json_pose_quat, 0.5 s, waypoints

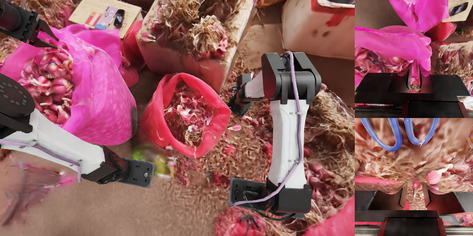R 358 -177 28, 14 -8 -99, -50 -86 0, 44. L 337 466 502, 30 19 -93, 93 -28 24, 18. Camera 59 4 871, 26 13 -96, 17 -98 -8
{"right": {"position": [0.358, -0.177, 0.028], "rotation": [0.022, 0.962, -0.260, 0.080], "gripper": 0.044}, "left": {"position": [0.337, 0.466, 0.502], "rotation": [0.015, 0.781, 0.598, 0.181], "gripper": 0.018}}

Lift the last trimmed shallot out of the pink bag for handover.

{"right": {"position": [0.365, -0.160, 0.029], "rotation": [0.021, 0.963, -0.259, 0.075]}, "left": {"position": [0.339, 0.469, 0.500], "rotation": [0.012, 0.780, 0.598, 0.182], "gripper": 0.010}}
